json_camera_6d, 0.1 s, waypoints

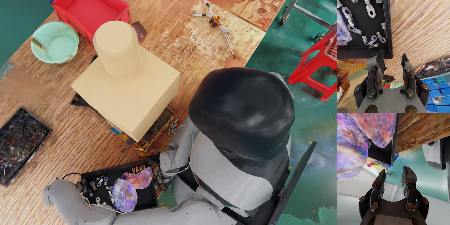R -41 353 1172, -26 65 71, 88 -14 45, 44. L -436 361 1171, -7 21 98, -97 21 -12, 42. Camera 1350, 0 -26 -97
{"right": {"position": [-0.041, 0.353, 1.172], "rotation": [-0.398, -0.744, 0.536, 0.879, -0.144, 0.454], "gripper": 0.044}, "left": {"position": [-0.436, 0.361, 1.171], "rotation": [0.226, 0.956, -0.187, -0.971, 0.207, -0.117], "gripper": 0.042}}

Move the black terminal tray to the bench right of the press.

{"right": {"position": [-0.047, 0.363, 1.179], "rotation": [-0.395, -0.770, 0.501, 0.868, -0.135, 0.478], "gripper": 0.043}, "left": {"position": [-0.432, 0.368, 1.175], "rotation": [0.232, 0.962, -0.146, -0.971, 0.220, -0.091], "gripper": 0.041}}
